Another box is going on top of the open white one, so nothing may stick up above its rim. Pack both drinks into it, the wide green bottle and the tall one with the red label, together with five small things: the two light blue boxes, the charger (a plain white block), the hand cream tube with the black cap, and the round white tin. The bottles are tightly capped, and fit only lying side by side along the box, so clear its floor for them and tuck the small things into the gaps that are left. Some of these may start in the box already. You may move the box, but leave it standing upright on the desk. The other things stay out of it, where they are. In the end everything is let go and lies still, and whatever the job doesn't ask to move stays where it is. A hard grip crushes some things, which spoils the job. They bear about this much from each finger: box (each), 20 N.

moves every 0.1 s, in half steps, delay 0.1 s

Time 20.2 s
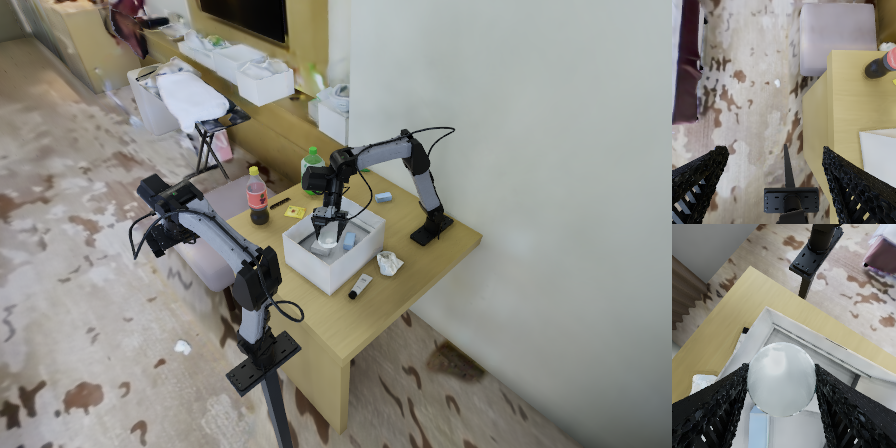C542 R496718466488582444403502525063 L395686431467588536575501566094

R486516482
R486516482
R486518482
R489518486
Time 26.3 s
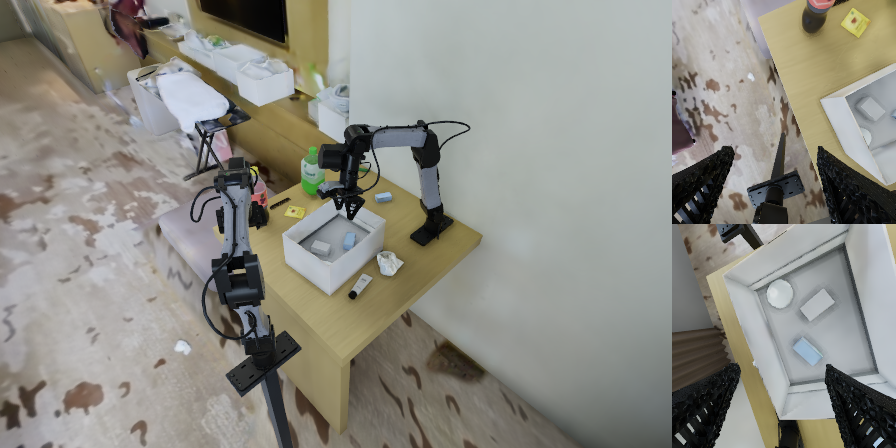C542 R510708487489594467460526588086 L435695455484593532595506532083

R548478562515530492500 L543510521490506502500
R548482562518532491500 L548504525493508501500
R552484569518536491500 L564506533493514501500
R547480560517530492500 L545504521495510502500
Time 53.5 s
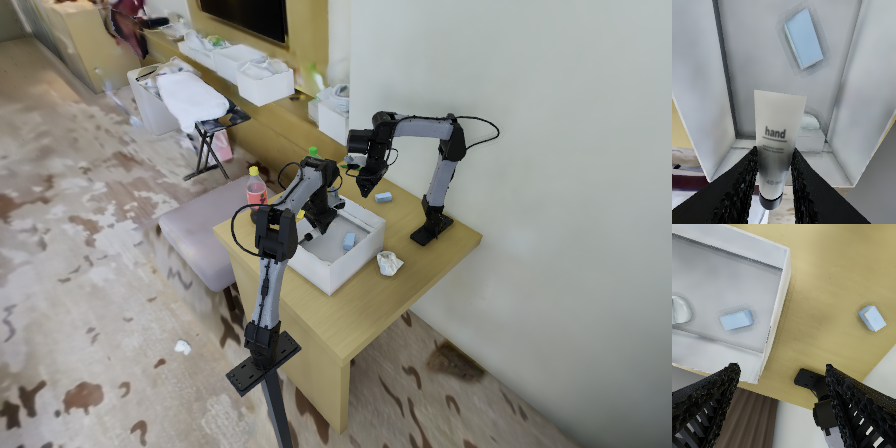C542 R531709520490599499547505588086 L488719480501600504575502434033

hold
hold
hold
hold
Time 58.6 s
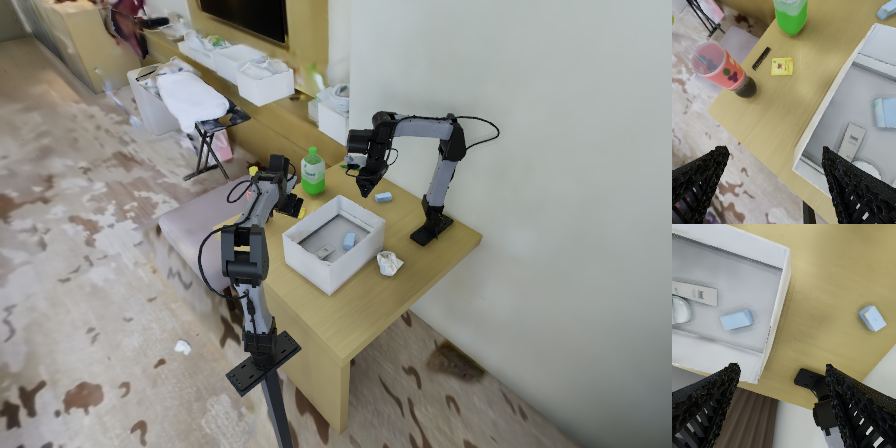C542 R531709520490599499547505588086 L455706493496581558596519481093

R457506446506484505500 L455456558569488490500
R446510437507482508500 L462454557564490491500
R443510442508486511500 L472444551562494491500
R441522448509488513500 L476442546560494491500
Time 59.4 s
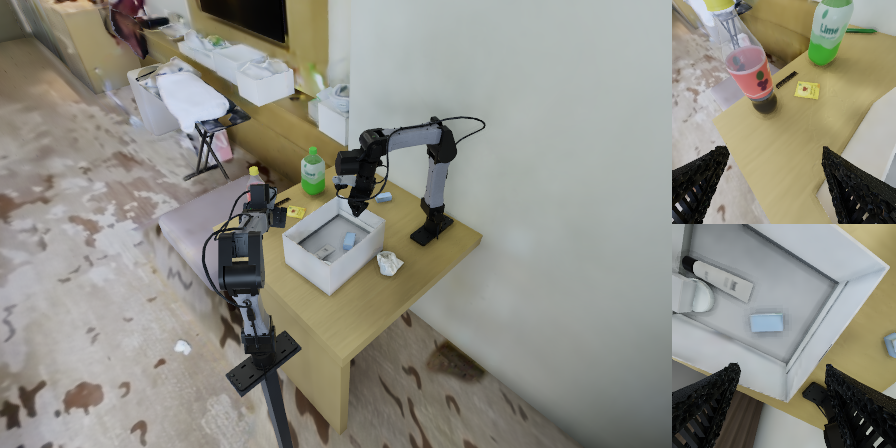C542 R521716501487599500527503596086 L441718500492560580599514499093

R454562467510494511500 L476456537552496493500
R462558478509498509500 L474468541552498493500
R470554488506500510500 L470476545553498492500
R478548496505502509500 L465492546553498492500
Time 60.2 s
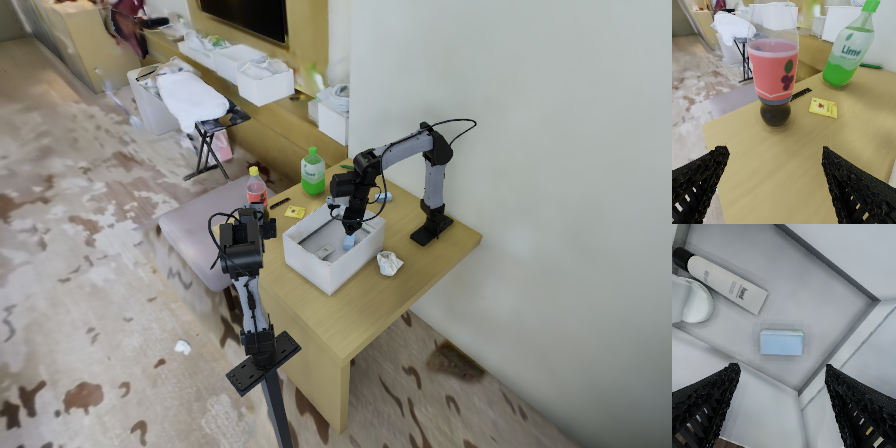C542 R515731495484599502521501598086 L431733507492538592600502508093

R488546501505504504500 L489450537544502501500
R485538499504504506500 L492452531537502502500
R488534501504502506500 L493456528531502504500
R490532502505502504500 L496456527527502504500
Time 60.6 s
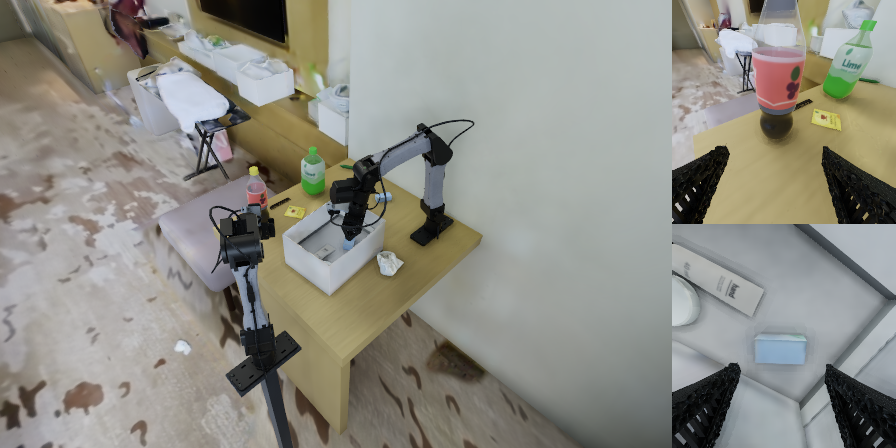C542 R515737495483599502521501598086 L429735511493528596600499508093

R490530502505502504500 L496456527526502506500
R490528502505502504500 L495454529524500505500
R495530502 L494452531524500505500
R495528502 L494448531524500505500
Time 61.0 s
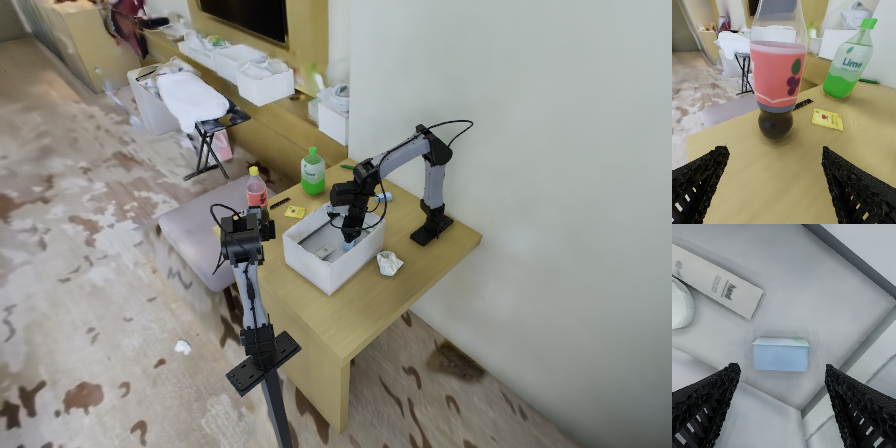C542 R514739495482598502521502598086 L429738512493526596600498507093

R495522502 L495442529524500505500
R494516504 L495442524524500505500
R496514505 L496440522524500505500
R498514504 L497442521522500506500
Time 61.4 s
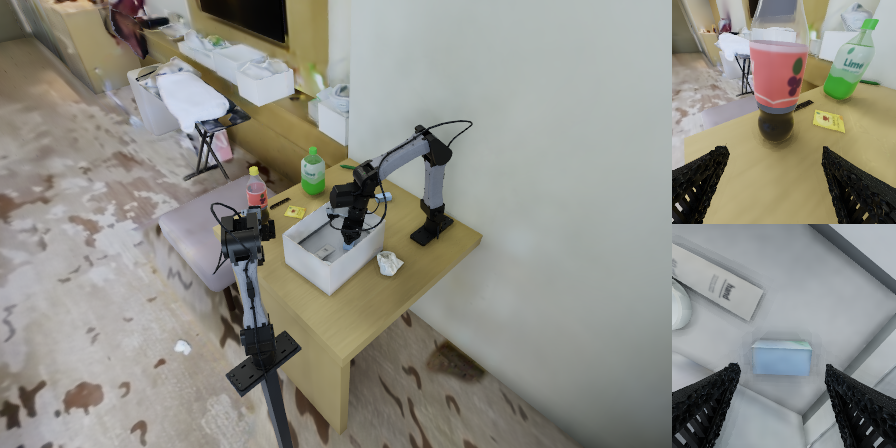C542 R514741495482598502521502598086 L429738514493524597600498507093

R498512504 L497444521520500505500
R499508502 L497444521520500505500
R499504502 L499450517518500504500
R499500502 L500466509514500504500
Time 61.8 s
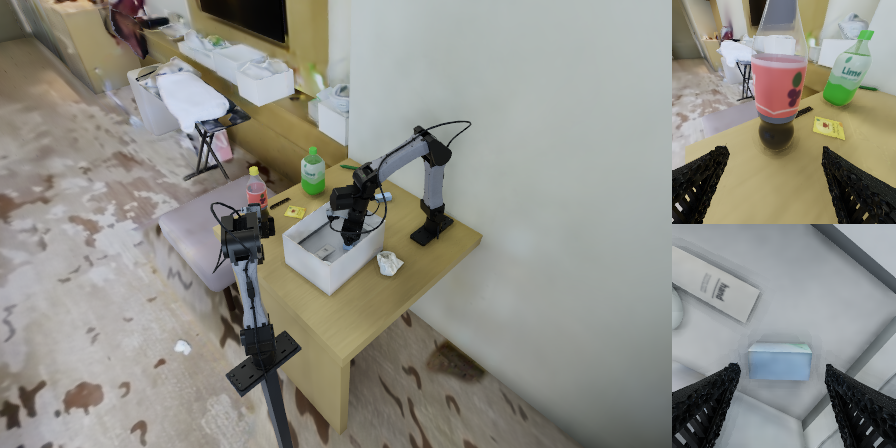C542 R514742496481598504522500598086 L428734515493520598600499507093

L501484503508500502500
L502492501
hold
L502504501
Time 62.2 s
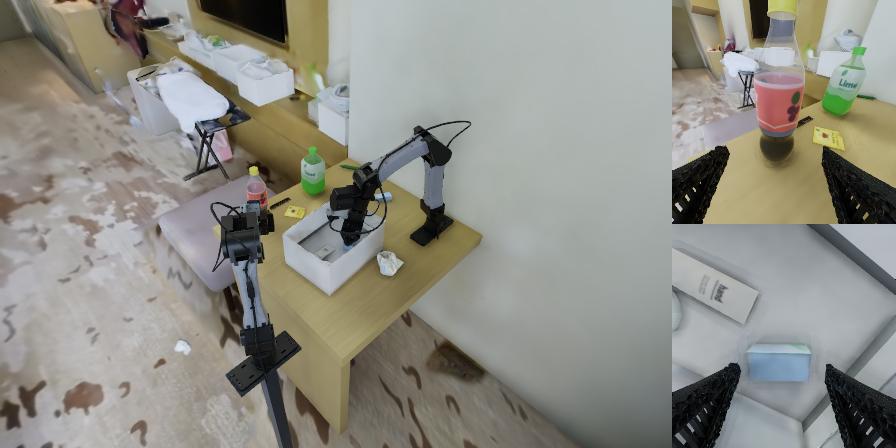C542 R514743496481598505522500597086 L428731516493514599600500507093

L500506500
L500506500
L500506500
L500506500
L500504500
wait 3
R501516498
R501532498
R502544496500502500500
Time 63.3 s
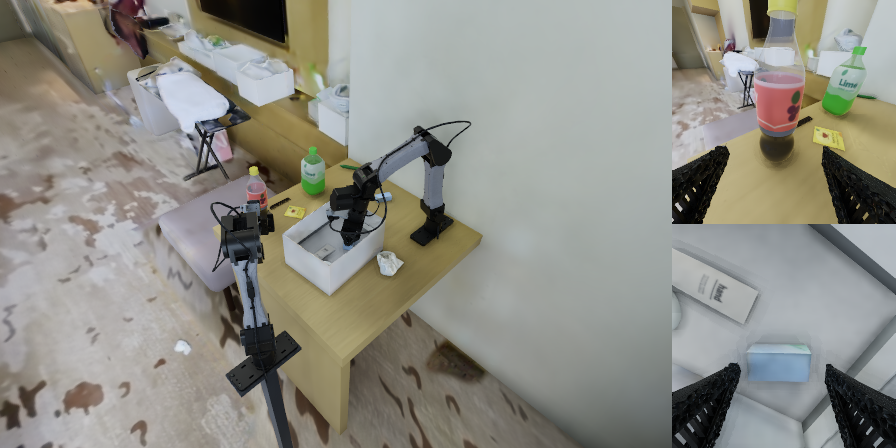C542 R514743496481598505522499597086 L428731516493514599600500507094

R496546494
R493530492
R490514493
R489504495497502505495
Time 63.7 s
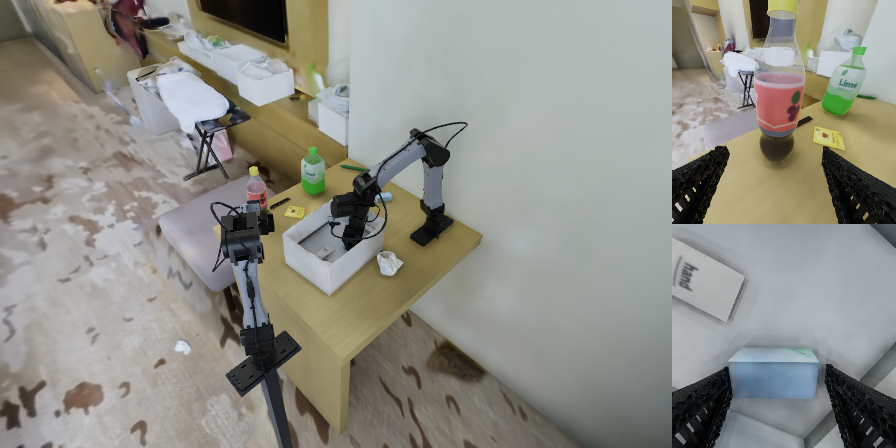C542 R515750496483598505523499597086 L428731516493514599600500507094

R491500496498500504495
R495502497499500502494
R497502496499500502494
R499502497500500500494
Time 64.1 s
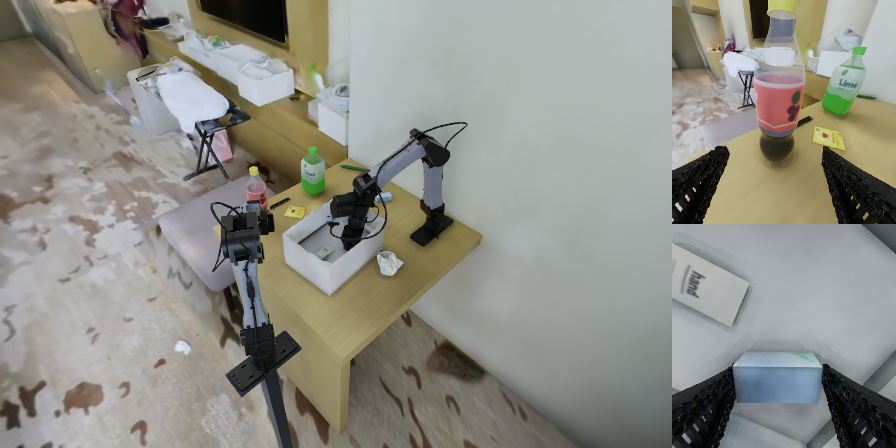C542 R514750495481598505523500597079 L428731516493514599600500507094

R500502500500500500494
R500502500500500500494
R502502501500500500494
R502502501500500500494
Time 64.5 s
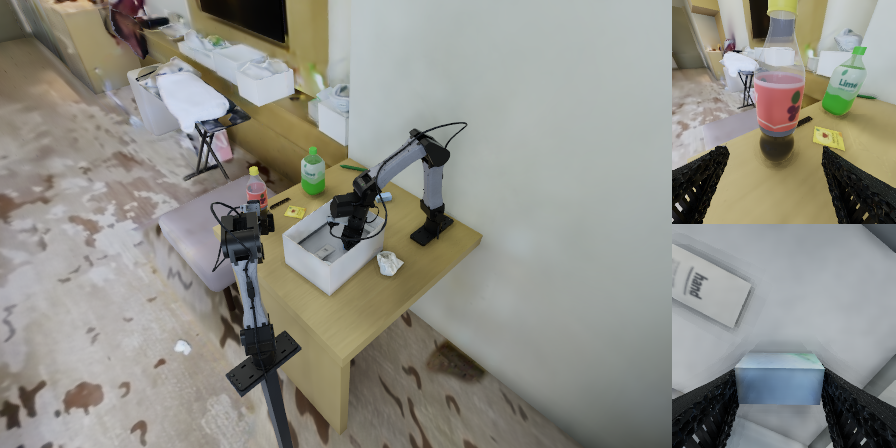C542 R514750495481598505523500597070 L428731516493514599600500507094

R502500501500500500494
R500476500500500500495
R500452500
R500412500498486499500
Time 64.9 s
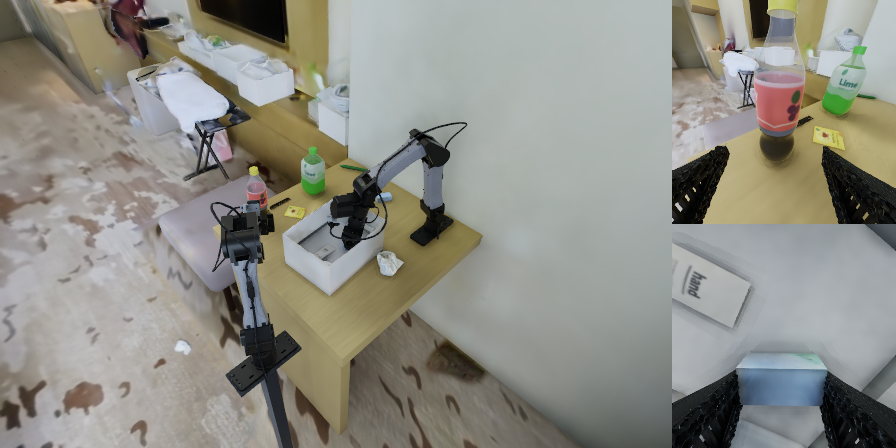C542 R514750495481598505523500597065 L428731516493514599600500507094

R497374496496474503500
R491364482495458502500
R493368468493448501500
R485388451493442501500
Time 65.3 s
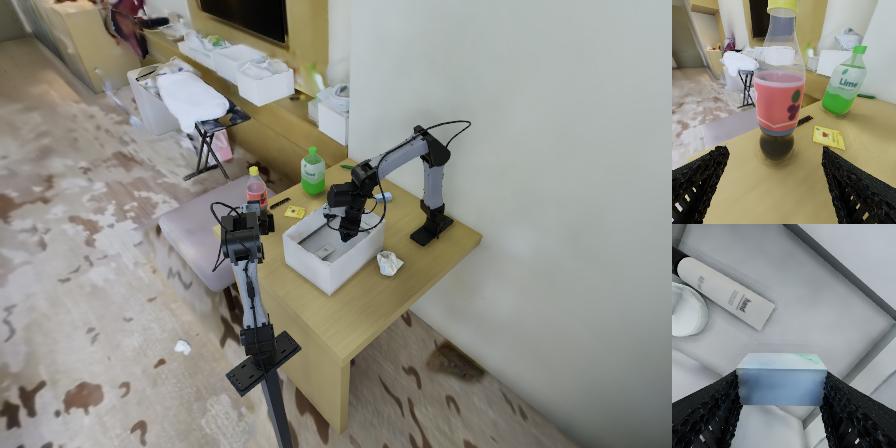C542 R509736493477597502513501599065 L428731516493515599600500507094

R481414438495438497500
R478446430497436496500
R478470425498434495500
R482484430496436498500
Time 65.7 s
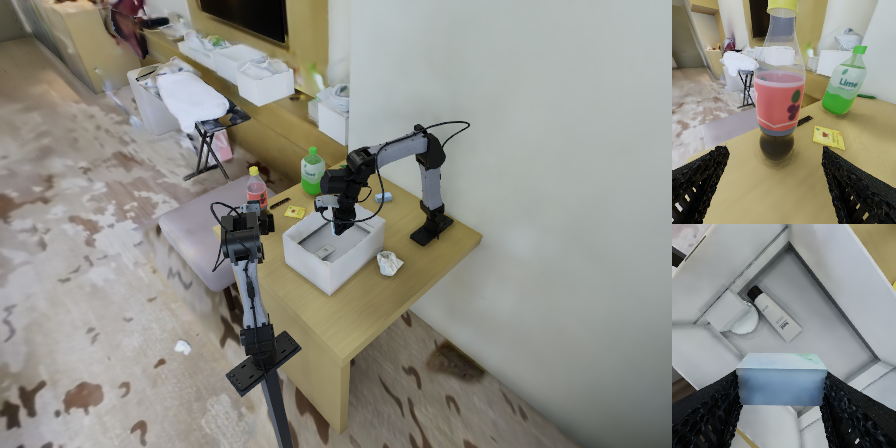C542 R502723484473596494488503599065 L428731516493515599600500507094

R478486434495436502500
R476496433493436506500
R473502432493436510500
R481500447492450507500
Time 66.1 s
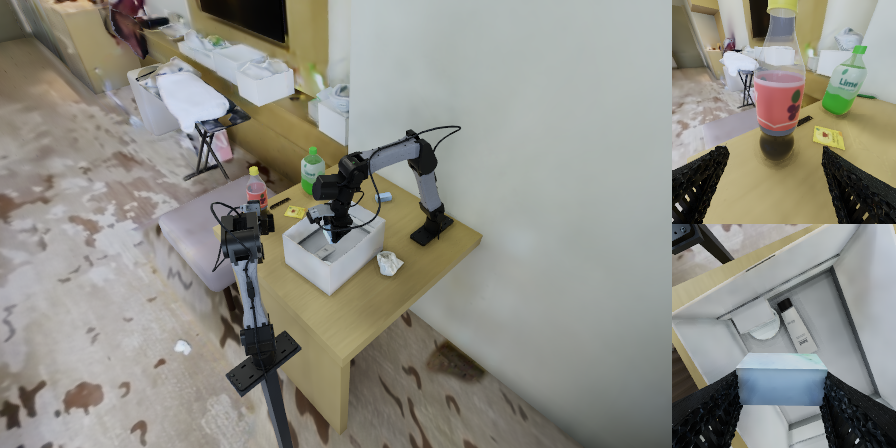C542 R498724476476596487462503593064 L428731516493515599600500507094

R474496448490454513500
R467490449488458516500
R463490447487460518500
R468490450488466516500
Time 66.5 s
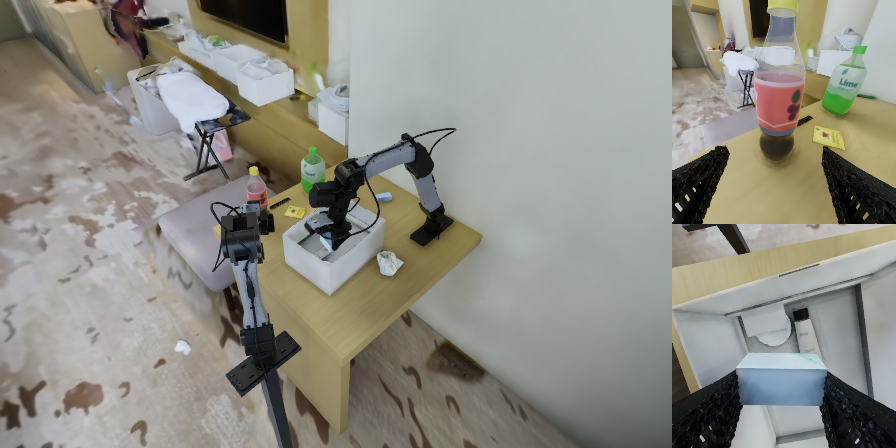C542 R496728471477596483446502584064 L428731516493515599600500507094

R471488453488468516500
R472484456489472515500
R475484459487474514500
R477486460488476512500
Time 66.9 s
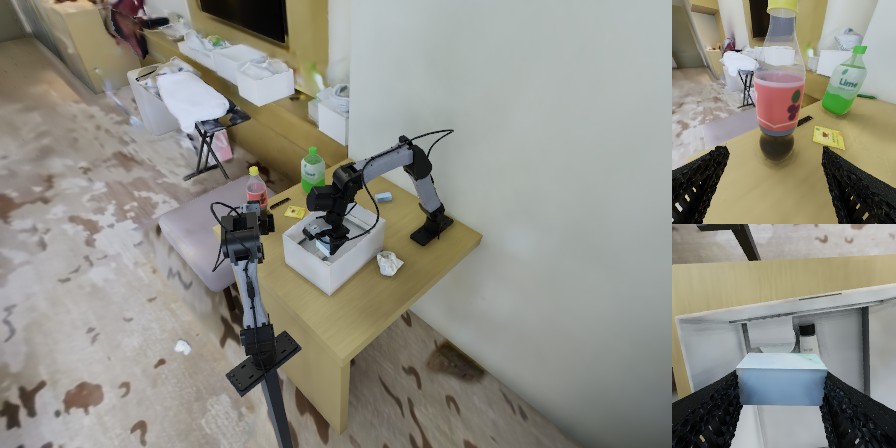C542 R494730468476595480437501578064 L428731516493515599600500507094

R477486460488476512500
R477486460488476512500
R480484464489478510500
R482478467489482510500
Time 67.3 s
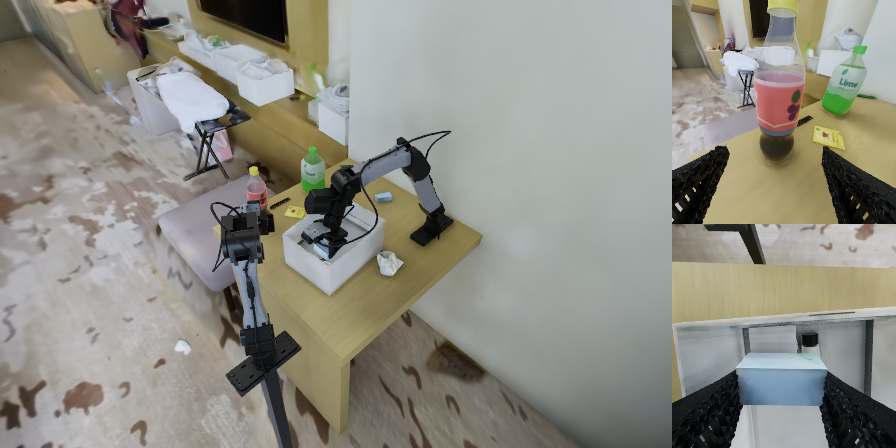C542 R492732466476594477432500574064 L428731516493515599600500507094

R485474471489486510500
R486472473489488510500
R486474473489488508500
R487474476489488508500
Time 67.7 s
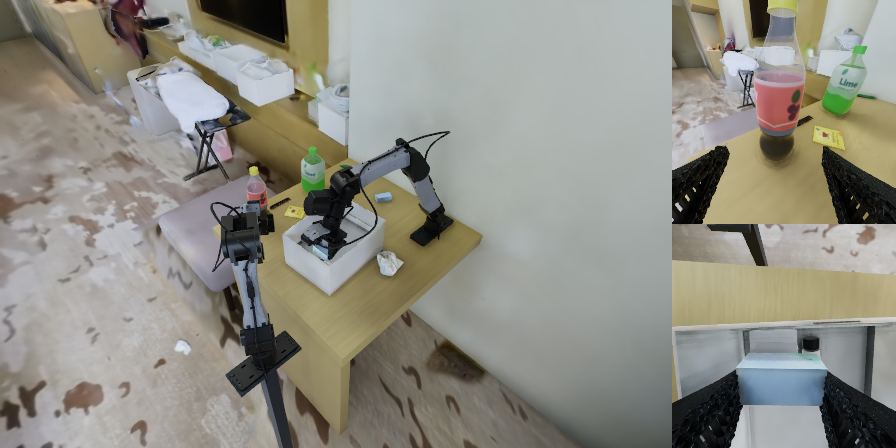C542 R491732465475594476431500572064 L428731516493515599600500507094

R490478480490492506500
R495488487494494504500
R499494493
R497496496
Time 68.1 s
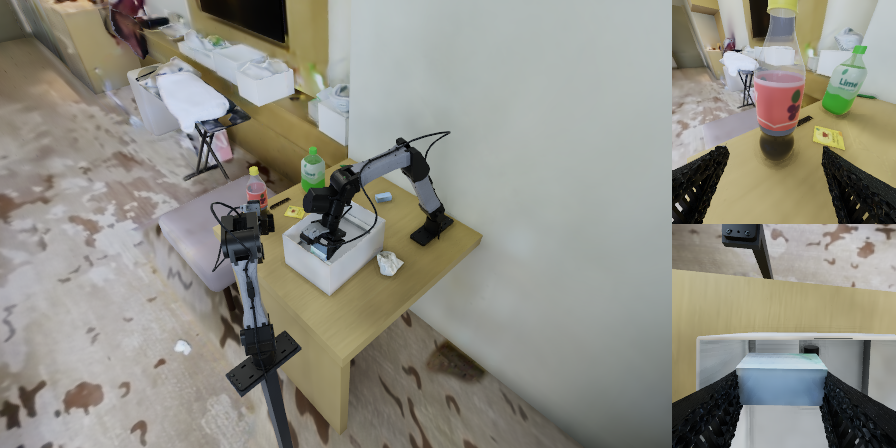C542 R490729462474592472428501569064 L428731516493515599600500507094

hold
hold
hold
hold
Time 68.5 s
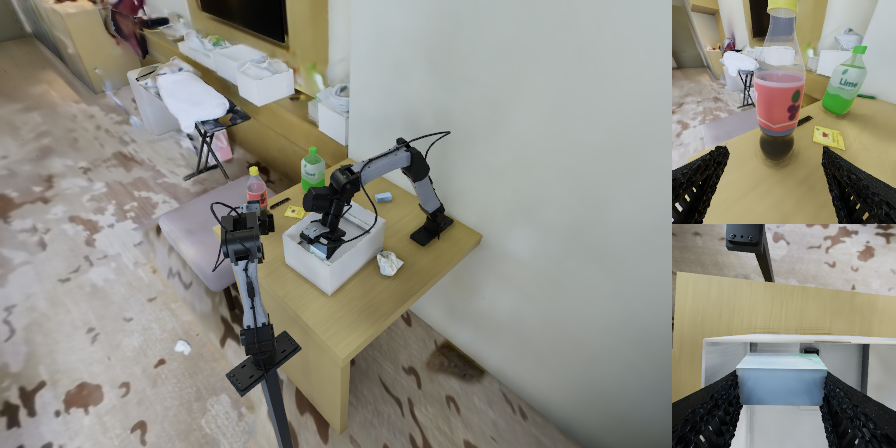C542 R490728462473592471427501568064 L428731516493515599600500507094

R498518499 L499502522503502504500
R495534496 L497502545506504505500
R496544494 L495508566510506507500
R500554496 L497514572512508508500
R503552499 L500510566514510509500
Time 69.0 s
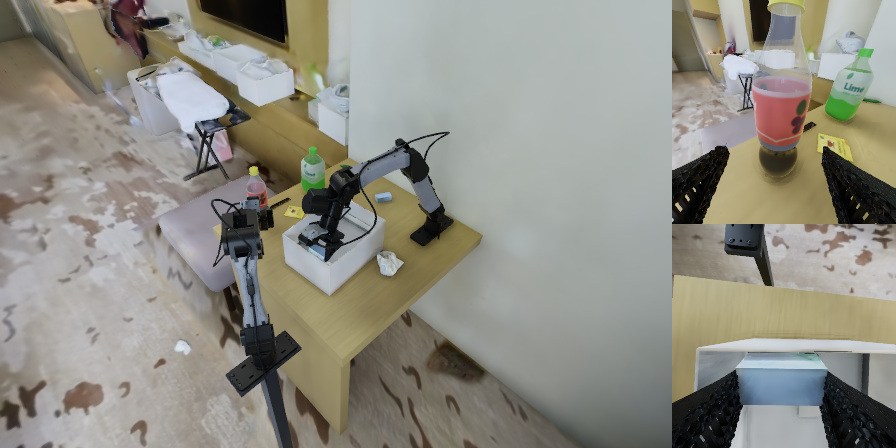C542 R488730461472591470427500568064 L426732524493512599600500507094

R504542502 L503500563516510508500
R504532502 L507492556516512508500
R505528503 L507492550516512508500
R507528503 L507494541513512506500
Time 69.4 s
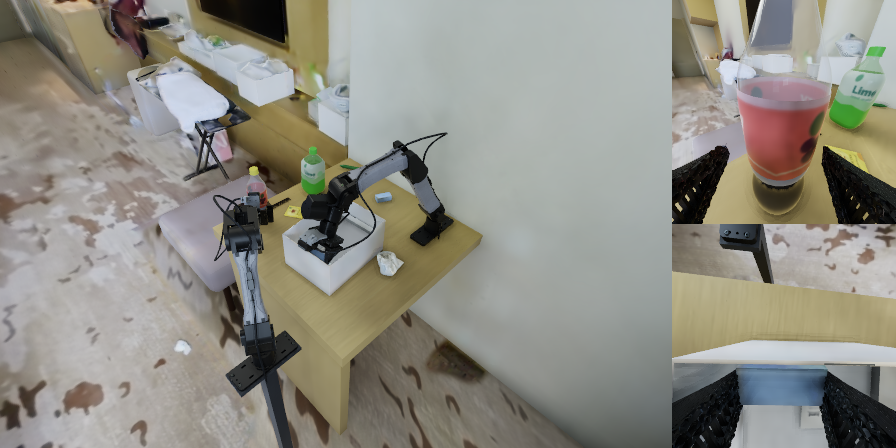C542 R488734460472591470427500568064 L425733535495507600600501504094

R507530503 L510498536511510505500
R507530503 L510500520509508504500
R507526503 L509502509506506505500
R507524503502502496509 L508506502505506504494
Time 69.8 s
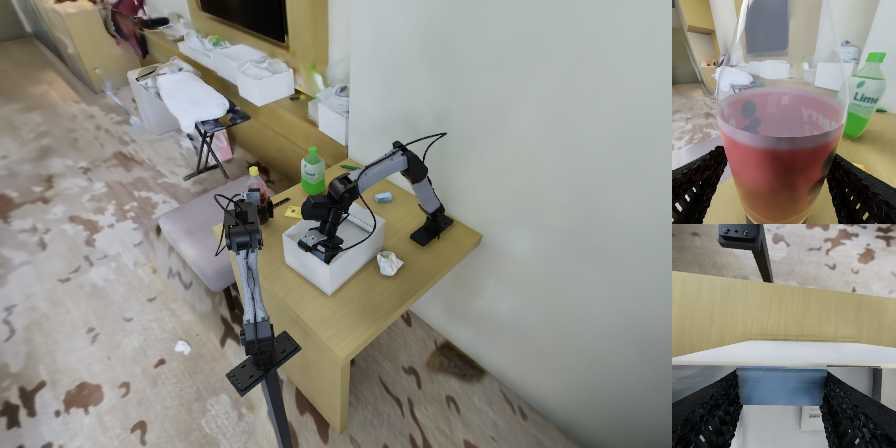C542 R488735460472591470427500568064 L425733540498503600600501502094

R507524503502502496509 L509502500505506504494
R507524503502502496506 L509502500505506504490
R508520506503502495500 L507502499505504504494
R506486505 L504502500503504504491
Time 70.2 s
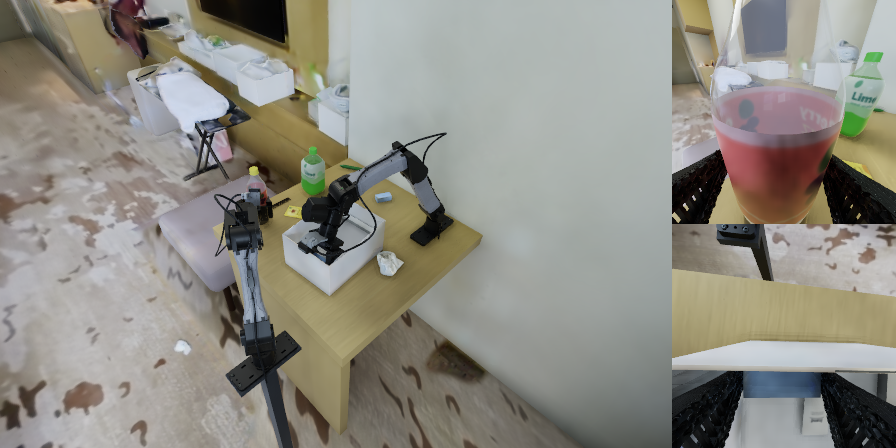C542 R488737460472591470426500568073 L426733540499502600600501501084

R503456504503504499500 L504502500503502504494
R504426506506514501500 L503500499501502503479
R504402506512524503500 L502500501501500503482
R509410513514528502500 L500500500499500502485
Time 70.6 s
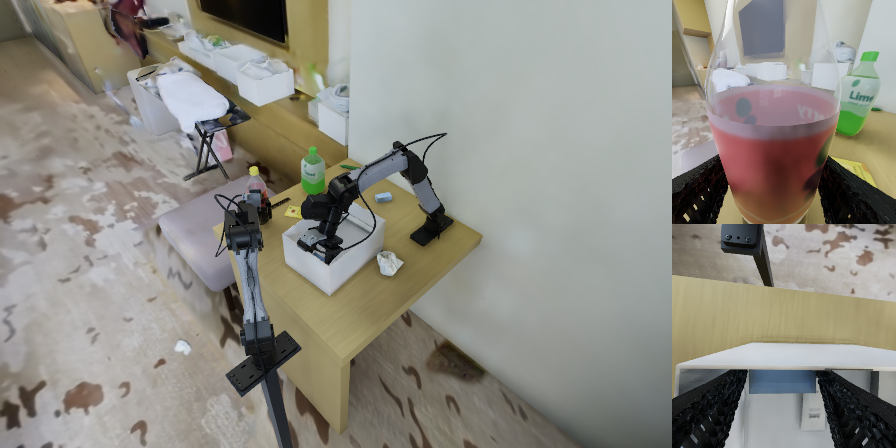C542 R487731458470591470427499569073 L426733540500501600600502500075

R516418532520536500500 L500500500499500502485
R515424547521544503500 L500498500500500500486
R515446552520540500500
R518460575521542503521
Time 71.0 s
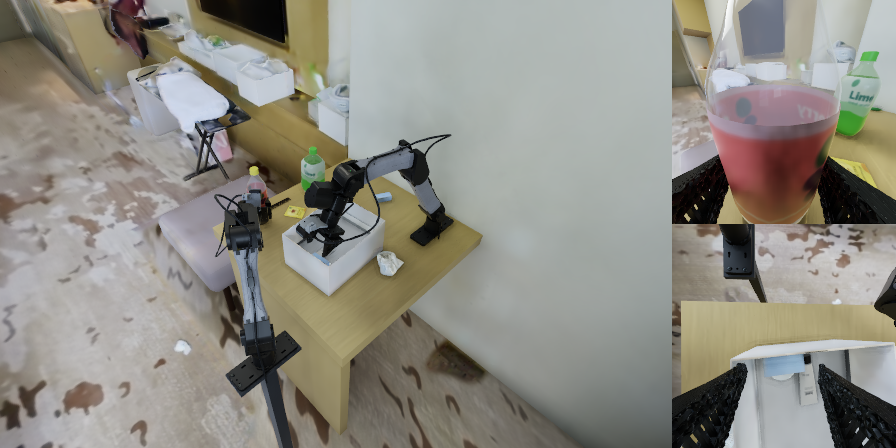C542 R487717458462590477437494577073 L426733540500501600600502500075

R520468598520544505521 L500500500
R520466598519540507511
R522454608514538513500 L500490500
R519444615510538520500 L498480499
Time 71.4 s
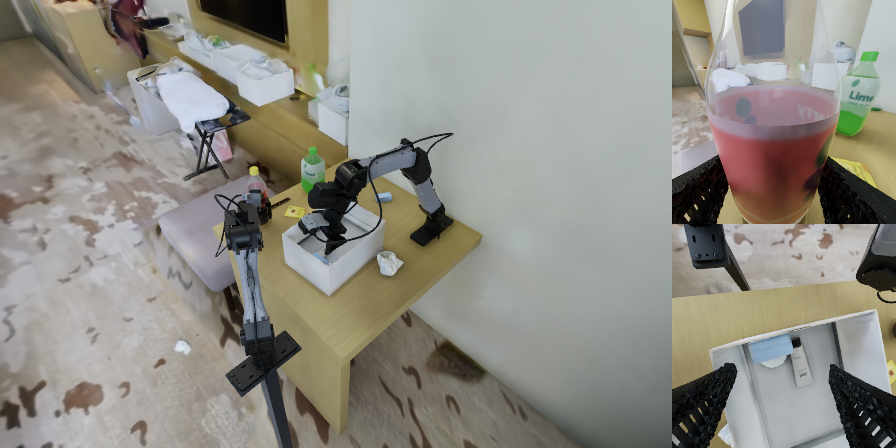C542 R489719465461592490448487585093 L426733540500501600600502500075

R515446627510540525500 L498470499
R504444623508540530500 L500456500
R497446618506538534500 L501442498
R496450615506538534500 L501428498
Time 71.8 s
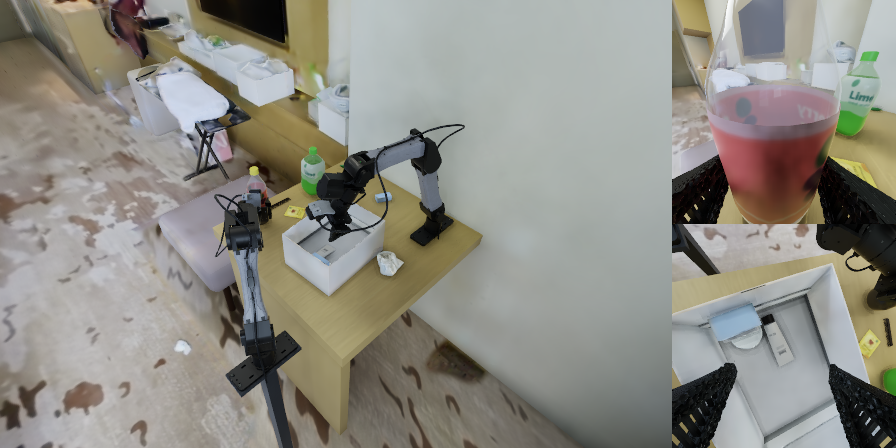C542 R493718480457590501462481591093 L426733540501502600600502499075

R496450615507538537500 L499420497
R496448615507538537500 L501412498
R499448615507538537500 L501404498508500502490
R498446616506536538500 L501406498513500502490
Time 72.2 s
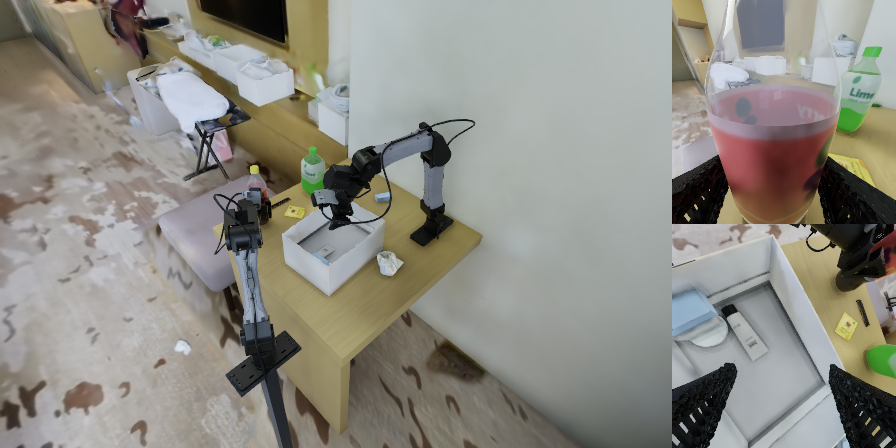C542 R495718495450586511477475594093 L426733540501507600600502499075

R498448616505536540500 L498406499515500501490
R501448615505536540500 L498406499517500501490
R496448584504526533500 L500406500517500501490
R496446582503526535500 L500406500517500501490
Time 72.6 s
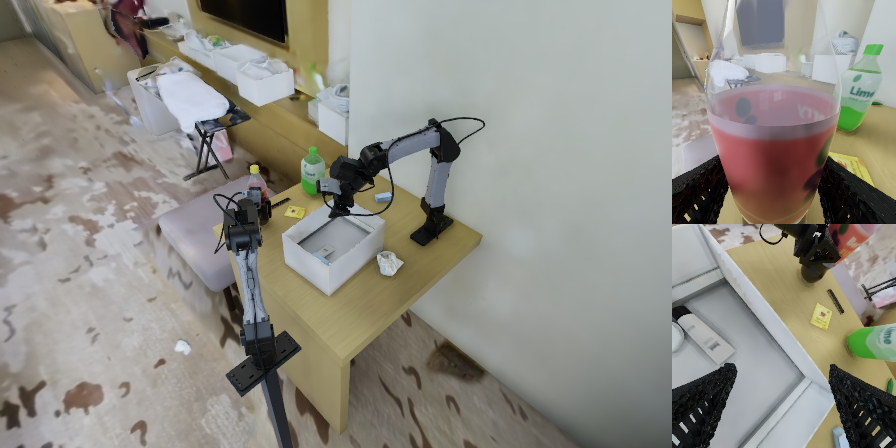C542 R496718511444580520494472596093 L426733540501509600600502499075

R498450588505526536500 L500406500517500501490
R506454609506530538500 L500408500517500501490
R504450586507524532500 L499408502522500501490
R500444584508522535500 L499414502522500501490
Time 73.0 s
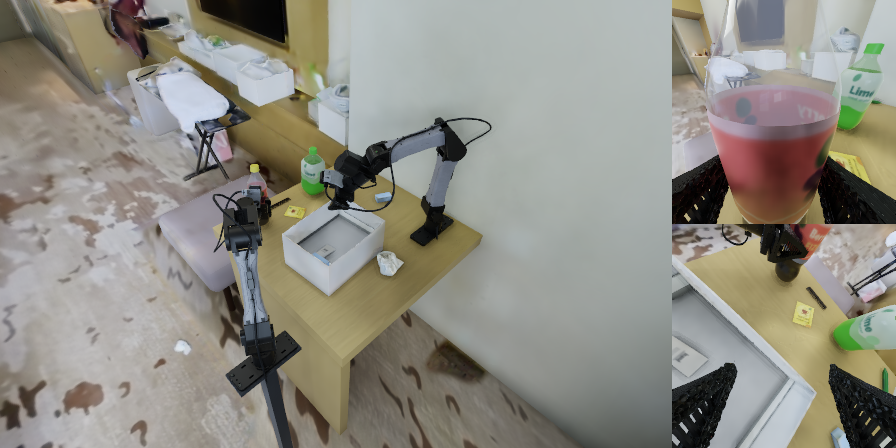C542 R497718522439575526507472596093 L426731540501511599600502499074

R501446587509522537500 L499430502520500500490
R507452603509524537500 L499456502515500501490
R505450584509520533500 L500480500509500500490
R500444580508518535500
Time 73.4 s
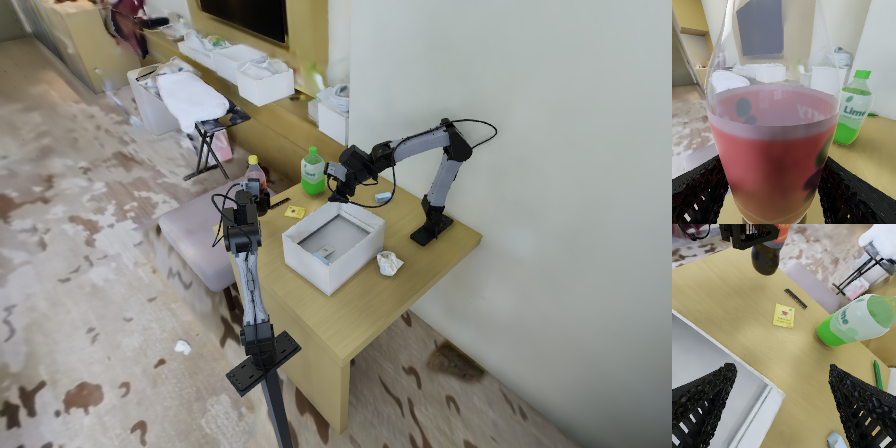C542 R498718532435569532518472594093 L426722540501504600600503499074

R501444582508518539500
R508448596507520541500 L500504500
R504446575506516534500 L500506500
R501442569507512537500 L500510500
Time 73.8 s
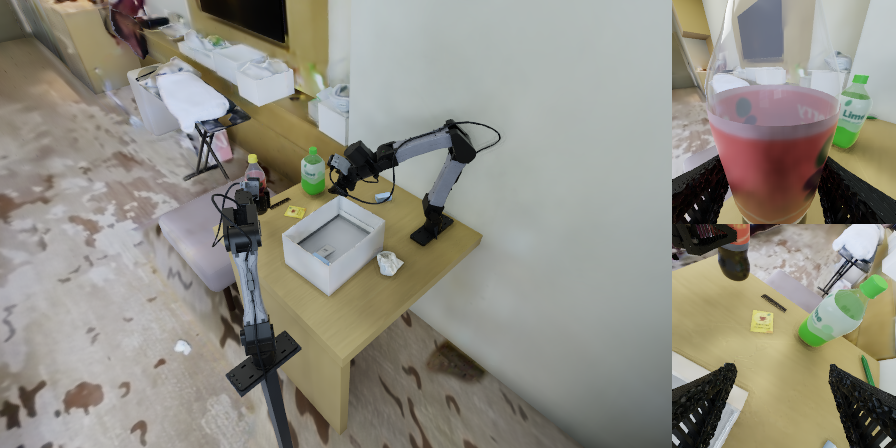C542 R500718547432561542532474591093 L426720540501501600600503499074

R501442573505512540500 L500510500
R507450588505514542500 L500512500
R508456596506518547500 L498512499
R501462587507516554500 L498512499
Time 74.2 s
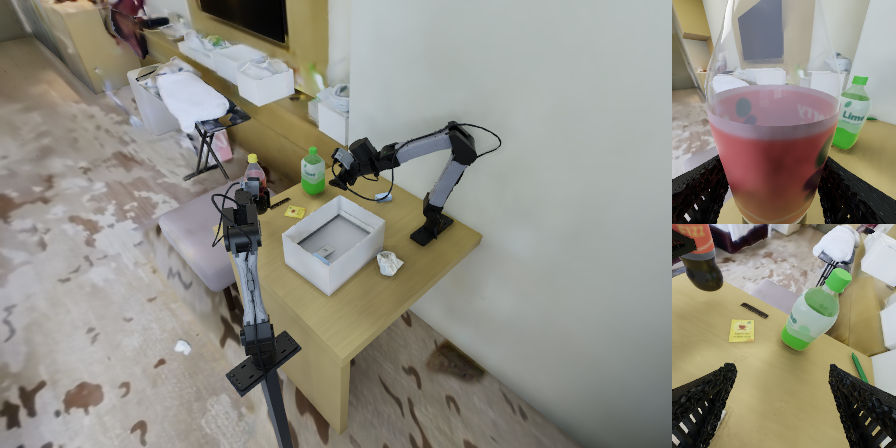C542 R501719559430553548543478588093 L426720540501501600600503499074

R496472565507514554500 L500512500
R490478553508512557500 L500512500
R486486535507512554500 L500512500
R487496527506512554500 L500512500
